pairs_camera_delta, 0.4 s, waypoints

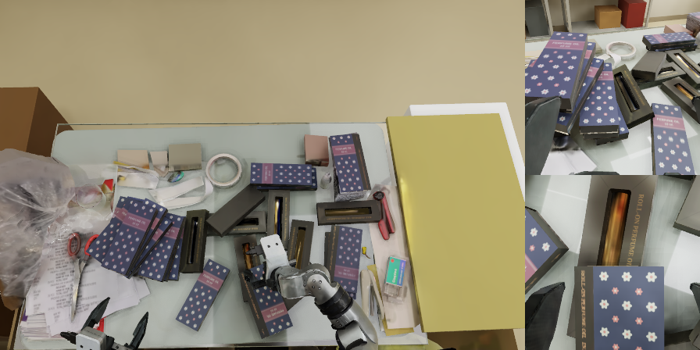R 0 224 1045, -37 2 93, 91 -21 36, 81. L -275 270 869, 35 -74 57, 94 31 -17, 81. Camera 1117, 1 -38 -92

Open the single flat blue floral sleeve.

R: position x=-6 y=-1 z=-3 rotation rx=+0.8 ry=-1.0 rz=-0.9
